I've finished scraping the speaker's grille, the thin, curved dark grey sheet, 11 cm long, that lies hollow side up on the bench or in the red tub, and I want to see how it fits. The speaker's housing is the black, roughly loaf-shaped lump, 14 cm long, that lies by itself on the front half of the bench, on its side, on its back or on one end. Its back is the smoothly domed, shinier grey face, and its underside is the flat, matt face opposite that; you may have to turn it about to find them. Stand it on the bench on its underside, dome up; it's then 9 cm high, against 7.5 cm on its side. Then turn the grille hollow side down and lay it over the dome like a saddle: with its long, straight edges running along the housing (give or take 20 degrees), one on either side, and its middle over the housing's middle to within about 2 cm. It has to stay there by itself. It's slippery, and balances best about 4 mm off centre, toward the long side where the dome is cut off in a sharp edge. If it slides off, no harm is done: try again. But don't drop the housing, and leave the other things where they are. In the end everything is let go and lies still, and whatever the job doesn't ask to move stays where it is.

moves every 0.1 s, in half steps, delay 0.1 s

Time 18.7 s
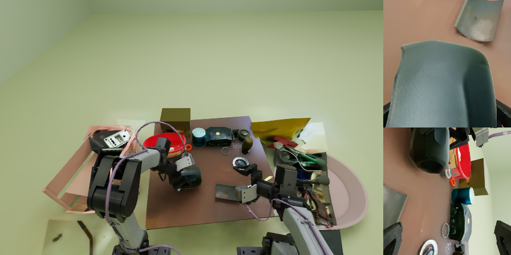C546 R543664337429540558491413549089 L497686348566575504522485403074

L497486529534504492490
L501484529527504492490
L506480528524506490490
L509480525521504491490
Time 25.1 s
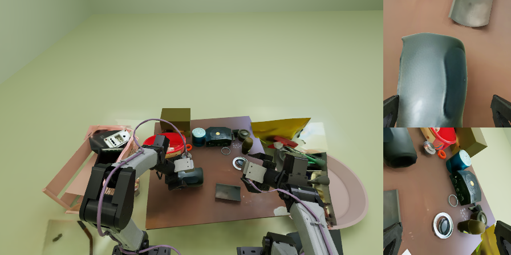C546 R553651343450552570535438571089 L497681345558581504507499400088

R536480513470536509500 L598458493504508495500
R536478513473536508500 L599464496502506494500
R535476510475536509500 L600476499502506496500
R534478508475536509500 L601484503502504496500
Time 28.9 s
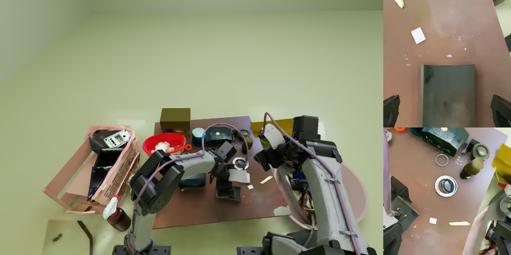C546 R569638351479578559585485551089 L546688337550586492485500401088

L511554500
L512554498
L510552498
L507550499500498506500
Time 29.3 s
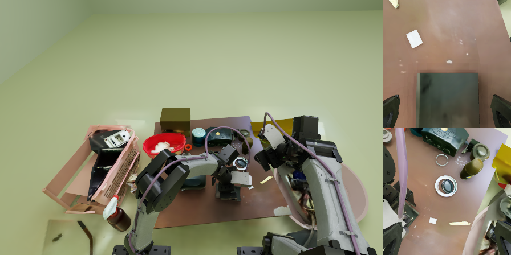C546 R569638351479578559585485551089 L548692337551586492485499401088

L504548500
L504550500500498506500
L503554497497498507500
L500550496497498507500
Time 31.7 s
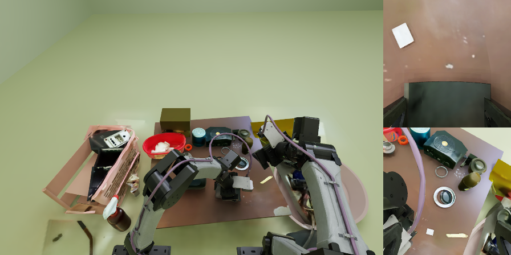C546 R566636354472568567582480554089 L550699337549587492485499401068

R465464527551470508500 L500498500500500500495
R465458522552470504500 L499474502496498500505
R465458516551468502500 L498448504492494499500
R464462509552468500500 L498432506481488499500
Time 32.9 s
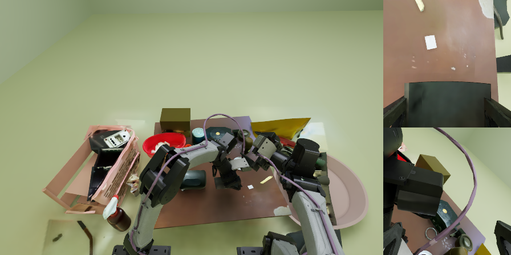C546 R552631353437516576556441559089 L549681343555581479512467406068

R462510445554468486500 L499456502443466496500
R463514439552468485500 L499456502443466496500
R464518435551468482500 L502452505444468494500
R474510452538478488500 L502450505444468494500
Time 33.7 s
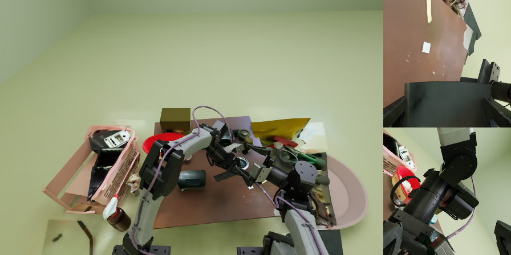C546 R544632342422498562536418544089 L547670348567566466538431439068

R502514496 L504446510444468494500
R503514499 L504444512445468492500
R502508501 L504446512445466492500
R502504501 L502446512445466492500
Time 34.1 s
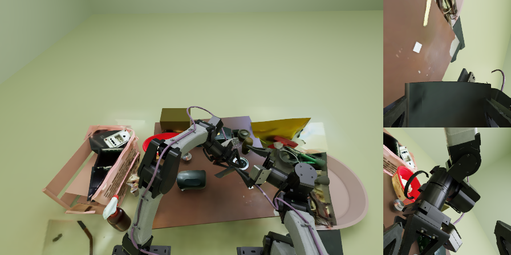C546 R544634341422498562537418544089 L547664350573558464546419464068

L503442514445466492500
L505438515447466491500
L503434514450466490500
L503428514451466488500
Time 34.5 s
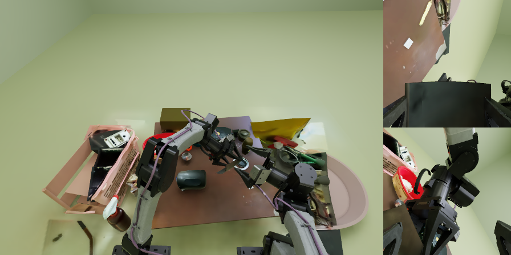C546 R545634341422499562537419544089 L547661353580549465550414494068

L500420515453468487500
L501414518459470485500
L502420516463472485500
L502430512469476487500
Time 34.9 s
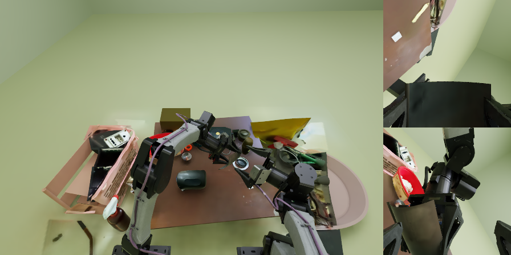C546 R545634341422499562537419545089 L546655356586541469548415521068

L503440508479486489500
L503442508483488489500
L501444507485490489500
L500442506485488489500
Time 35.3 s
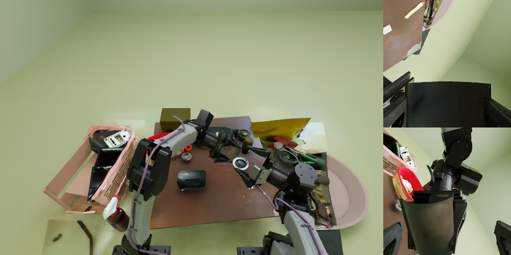C546 R545634341422499562537419545089 L547652357589537472545418534068

L498440506486488488500
L496444505486488488500
L498450504492492488500
L499454502498498490500
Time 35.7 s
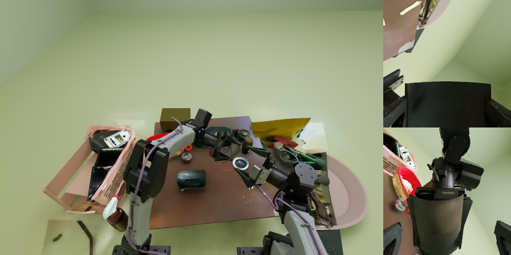C546 R545634341422499562537419545089 L546649359591534476541421546068

L500458500502500490500
L499460497504502491500
L499460497504502491500
L499460497505502489500
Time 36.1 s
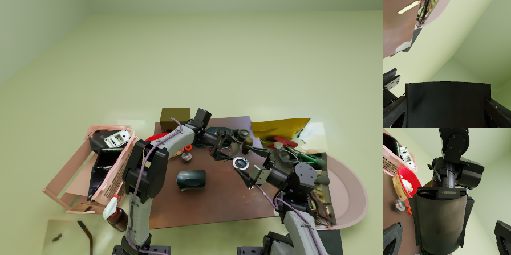C546 R545634341422499562537419545089 L546649359591533476541422547068

L499462497506502492500
L501472498505502493500
L501486498
hold
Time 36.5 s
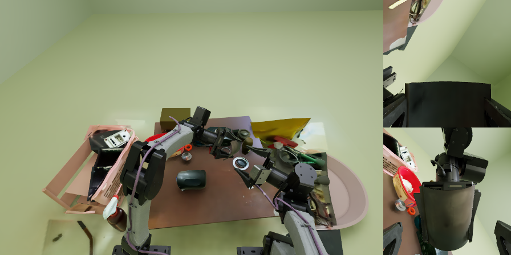C546 R545634341422499562537419545089 L546644358592530476538420545068

hold
hold
hold
hold
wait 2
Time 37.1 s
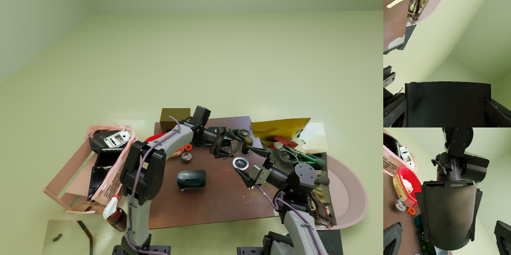C546 R545634341422499562537419545089 L546644359592530476538419545068

L499504502
L500504500
L499506502
L500506500
L500506500
R483496515 L500506500
R467492527501502498500 L500506500
R459488535 L500506500
R477482534505508498500 L500506500
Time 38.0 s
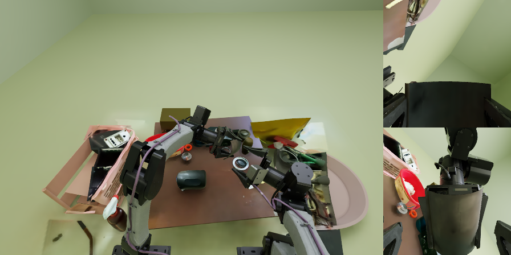C546 R541635342420499560536419547089 L546643359592530476538419545068

R489478537507512499500 L500506500
R491476533509510499500 L500506500
R483474530512506498500 L500504500
R486468529513506499500 L500504500
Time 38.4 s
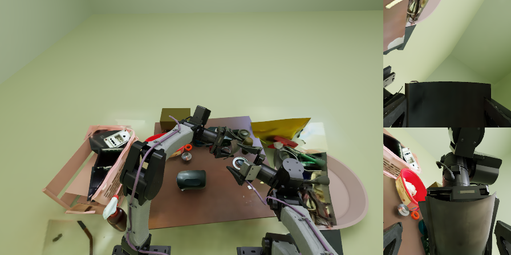C546 R537636346421501561537421549089 L546643359592530476538419545068

R487466527514506497500 L499504502
R487464525514506497500 L500504500
R486466522513506499500 L501504498
R486468522513504499500 L501504498
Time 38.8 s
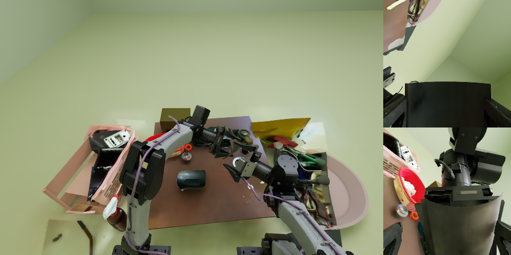C546 R535637349422502563538421549089 L545644360593530477538419545068

R490472518512502498500 L501504498
R493472512512502498500 L504504495
R494472508512502498500 L505502493
R494474508511502500500 L504504495
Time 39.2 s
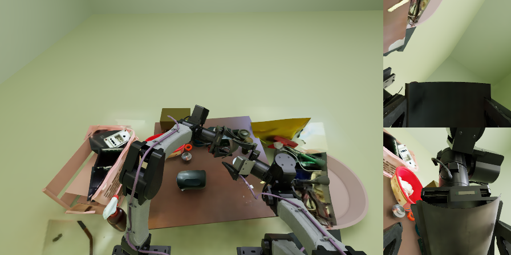C546 R534636350423501563538421548089 L545644360593530478538419546068

R495474507511500500500 L503502497
R497472507511500500500
R498474506509502499500 L496502505
R498478504509502499500 L496500505
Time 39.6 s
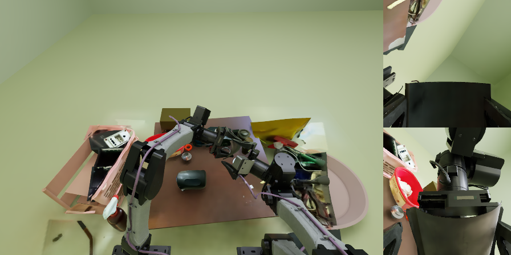C546 R534634351423500563538420546089 L546644359592530476538419545068

R499490502 L497500503
R502494501
hold
hold
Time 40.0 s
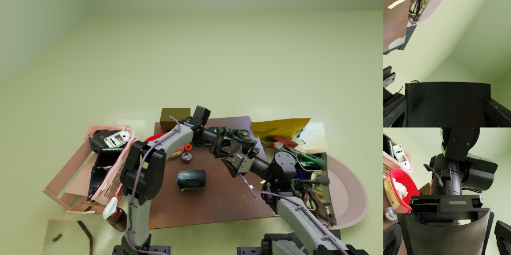C546 R533633351423499564538419544089 L546644359592530476538420545068

hold
R500500500500500500474
R500500500500500500474
R500500500500500500486
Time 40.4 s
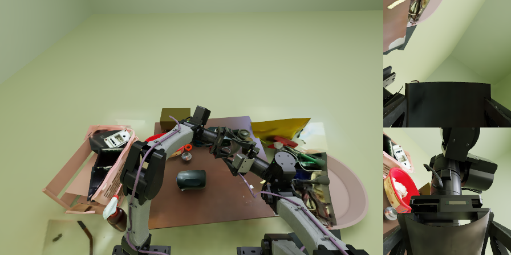C546 R533633351423499564538419544073 L546644359592530476538419545068

hold
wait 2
R502498501500500500506
L500502500500500500522
R500496500 L500500500500500500522
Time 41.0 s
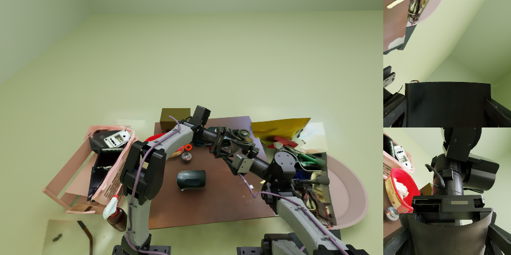C546 R533633351423499563538419544068 L546644359592530476538419545075

L472492506501500503514
L444486509503500503500
L427478513502500505500
R487518499489502491500 L416470508509500510500
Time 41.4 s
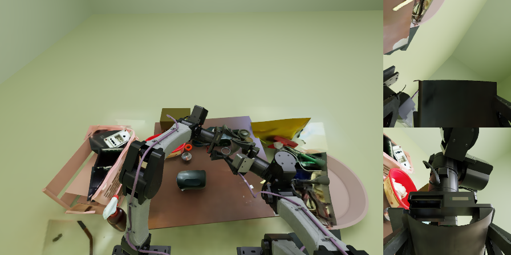C546 R533632351423498564538418544068 L540644361592533478539420545088

R472530499479502483500 L414470492511502515500
R470536498476504479500 L427480483510504517500
R470554500467506475500 L422486474515504526500
R472572504458510470500 L416482472521502533500
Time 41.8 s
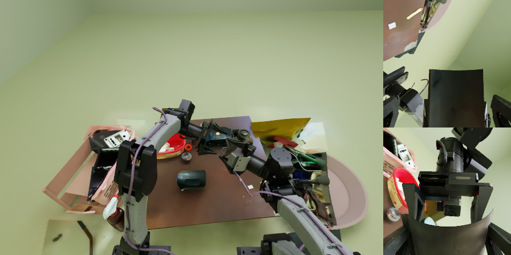C546 R529632351423505563532417546068 L530641362590538480543419540088

R478568502461510473500 L427480472520502530500
R478570502460510470500 L419470471525502534500
R476580501458510470500 L414468468528502536500
R478572500462508471500 L425470473526500532500
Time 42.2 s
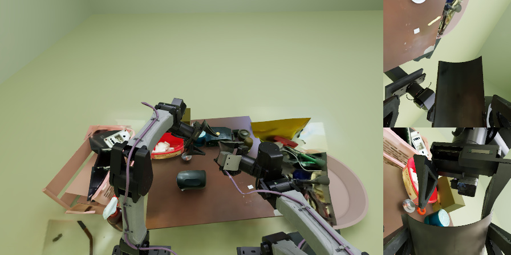C546 R523638351427526563523422559068 L518640360583554484556423531088

R477570497462510471500 L416472472527500535500
R477568497461510469500 L412474472528500538500
R478560495466508473500 L424476475523500533500
R478562495465508470500 L417472476527500535500
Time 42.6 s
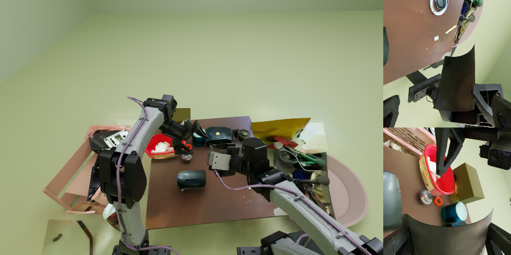C546 R518644351433542560515428568068 L508638358575565491565428524088

R479566493461510469500 L413472475528500538500
R480558492465508475500 L423476477525500534500
R480560490464510472500 L415474475526498537500
R481564488460512470500 L411474474527500539500
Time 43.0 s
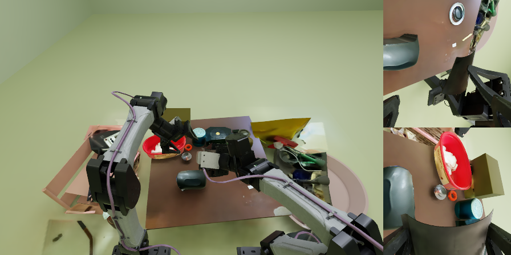C546 R513650352442560555507437577068 L496636356563578500577438515088

R481556488465508475500 L420478478525498534500
R480558485464510472500 L415476475526498537500
R482562482460510470500 L409478473527500539500
R481554483465508475500 L419484475520498534500
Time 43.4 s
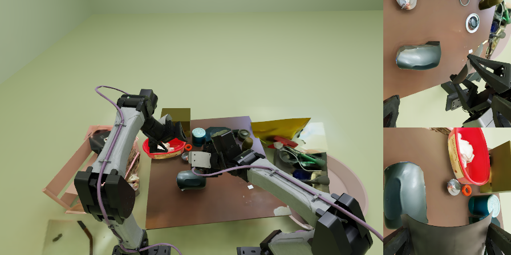C546 R507655352452574547502447585068 L484633354551586511585448508088

R482558482464508472500 L413488475521498537500
R485562479461510469500 L409490473522498540500
R484556480464508472500 L421490476520498536500
R484560476461508469500 L417484476523498538500
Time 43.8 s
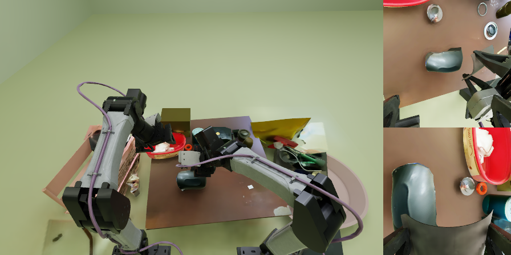C546 R501660353462585537498459591068 L472631351537591521592462504088

R488562471458510465500 L412482478524500540500
R489554474463508469500 L419488481522498535500
R491558470463508469500 L417482485524498536500
R499558467461508469500 L421482487524500536500
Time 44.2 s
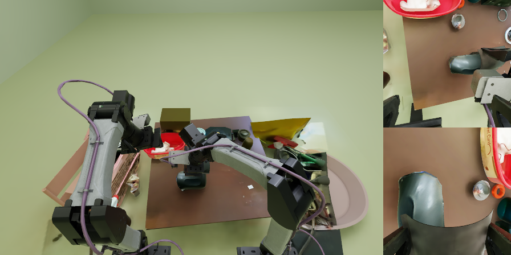C546 R496665353472592528497470595068 L463630349525592529597474501088

R495554470463508469500 L422482489525498534500
R503546467470506474500 L442484493519498527500
R509542463471506475500 L452484495518500525500
R510536465472504478500 L457486499517500522500
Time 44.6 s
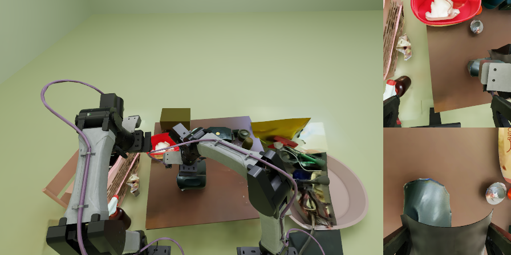C546 R493670352483597518497482598068 L453628347512592538599487499088

R505536472474504478500 L456486497518498520500
R508538471474504478500 L458484496516496520500
R511538468475504481500 L464482498515496517500
R511534468477502482500 L468484498513496516500
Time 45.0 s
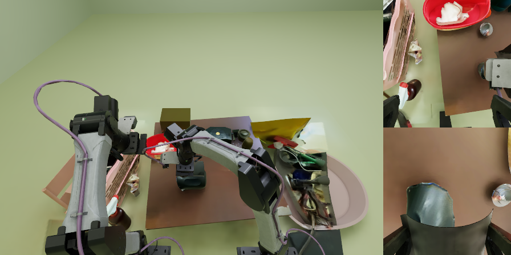C546 R491671353487598514498486599068 L449628346507591541600493498088

R511532468477502482500 L468488498514496514500
R509532469477502482500 L469488496514496514500
R510532470479502483500 L471486497514496514500
R513530469480502485500 L478484500512498512500
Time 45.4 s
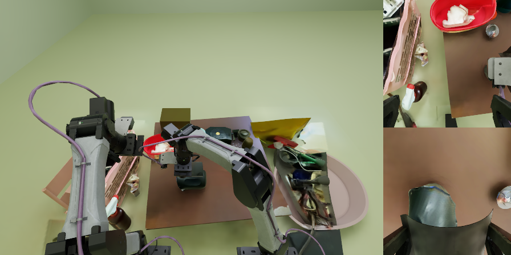C546 R489673352491599509498490600068 L445627345503589545600498498088

R518526468482502486500 L484486502510496508500
R517524470483502489500 L487488501508496508500
R516522472485502489500 L488490502506496507500
R513524473485500489500 L489490500506496507500
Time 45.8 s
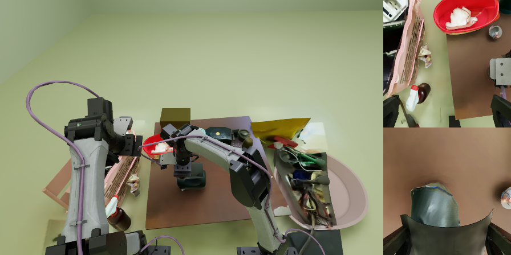C546 R490673352492599508498492600068 L445627345502589546600499497088

R512522477487500490500 L489488500507496505500
R510516482492500492500 L489490500507496505500
R505506489 L492492499505496504500
R502498494 L496496500
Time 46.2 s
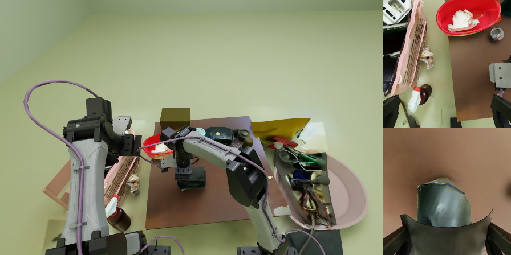C546 R491676349497600503498497600068 L444626345499588548600502498088

hold
hold
hold
hold
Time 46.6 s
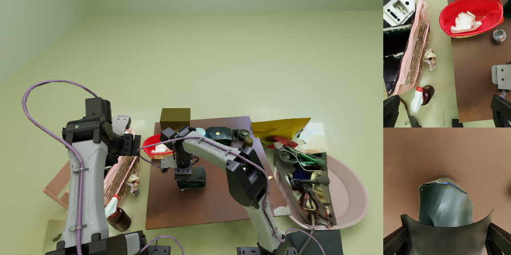C546 R491676349498600503499497600068 L443625345498587549600503499088

R503510499497500501500
R503518499
R503522499
R498514504
R495510507500502504500
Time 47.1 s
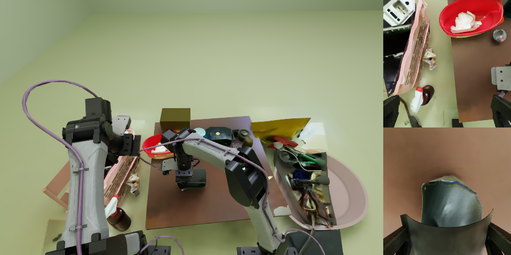C546 R493679347500600500498500600068 L443625345498587549600503499088

R492508510502502505500
R494514508
R496520505
R496518505
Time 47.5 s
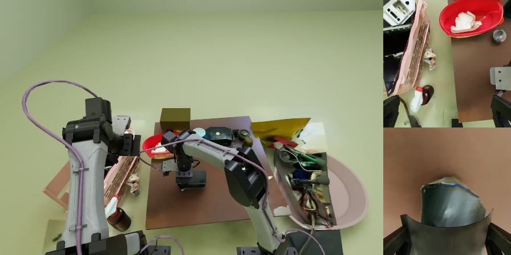C546 R493681347499600500499500600068 L443625345498587549600502499088

R495510507
R495504507
R495502507
R496500505
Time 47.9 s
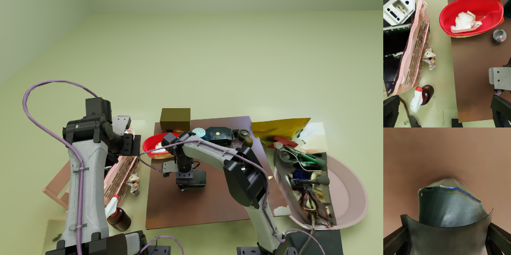C546 R493683347499600501499499600068 L443626346498588548600502499088

R496500505
R496500505
R498500504
hold
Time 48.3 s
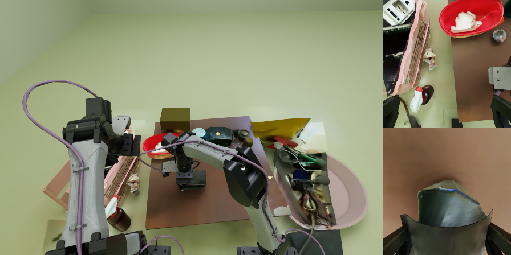C546 R492683347498600501499499600068 L443626346498588548600502499088

hold
hold
hold
R501500503498500499522
R501500503500500500522
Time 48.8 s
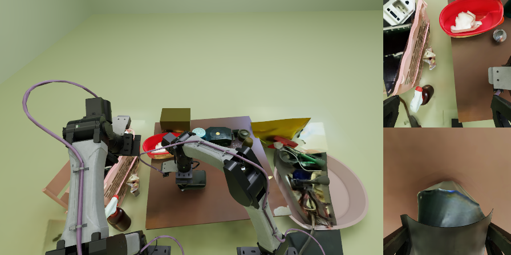C546 R492683348497600501499499600076 L443626346498588548600502499088

R504472502500502500514
R504446502
R518420510501508503500
R534404518502516505500
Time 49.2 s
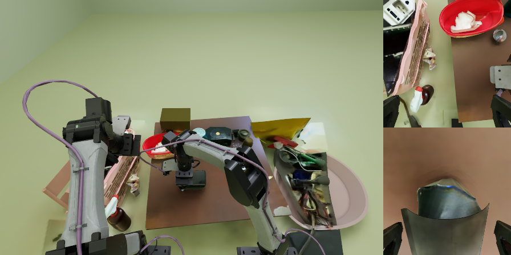C546 R492679349497600501500499600089 L443626346498588548600502499088

R561404525502528505500
R576402530505536509500
R568418524506532507500
R552438515506526507500
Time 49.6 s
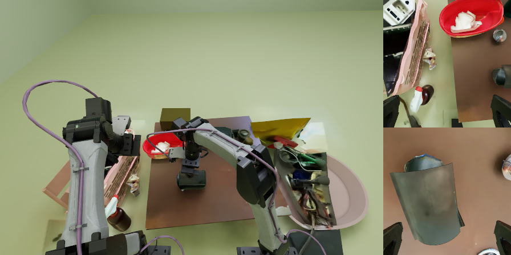C546 R501668354494600504514497599089 L443626346498588548600502499088

R533458505503518503500
R523472501501514503500
R518476499501510503500
R517474501503510503500
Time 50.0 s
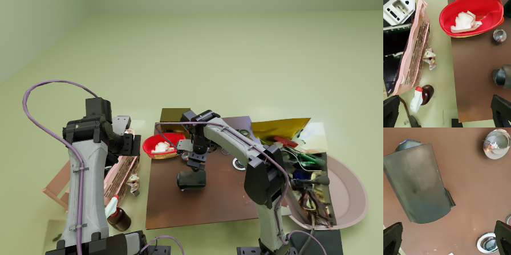C546 R507663357493600506524496597089 L443626346498588548600502499088

R519472501503508503500
R518474499503508503500
R518478499501508503500
R514480497501506503500
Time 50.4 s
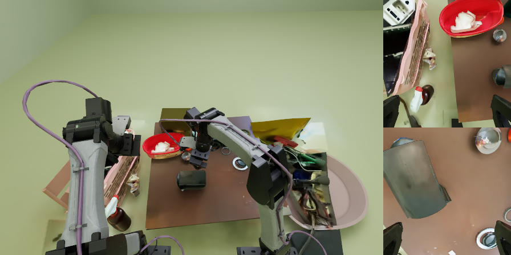C546 R510661358491599508529495596089 L443626346498588548600502499088

R510484496
R505486493
R504486491
R504488491
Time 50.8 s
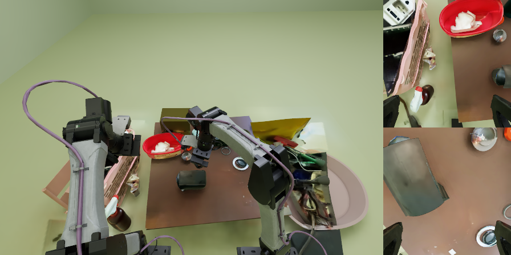C546 R510660359491599508531495595089 L443626346498588548600502499088

R504488491
R503488493
R500492496
hold
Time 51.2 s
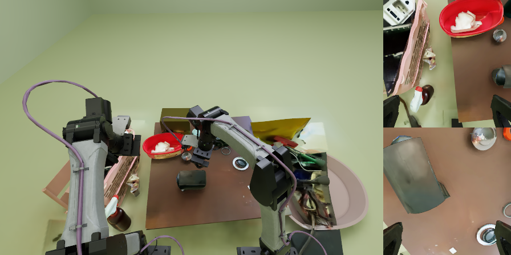C546 R511659358491599508531495595089 L443626346498588548600502499088

hold
hold
hold
hold
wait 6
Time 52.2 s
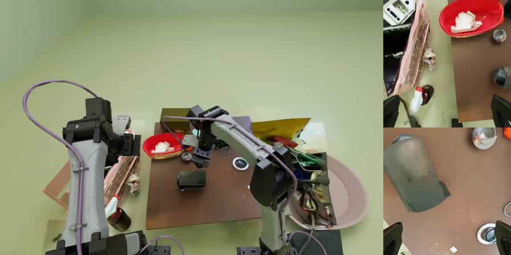C546 R511658358491599508531495595089 L443626346498588548600502499088

hold
hold
hold
hold
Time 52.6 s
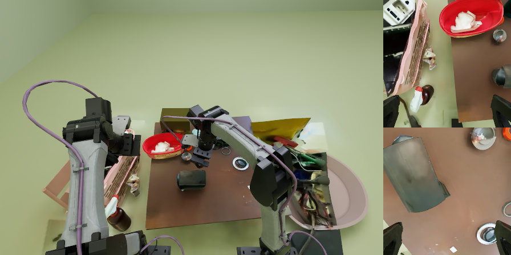C546 R511658358490599508531495595089 L443626346498588548600502499088

hold
hold
hold
hold
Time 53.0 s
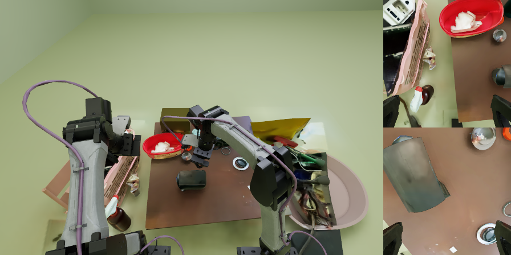C546 R511658358490599508531495595089 L443626346498588548600502499088

hold
hold
hold
hold
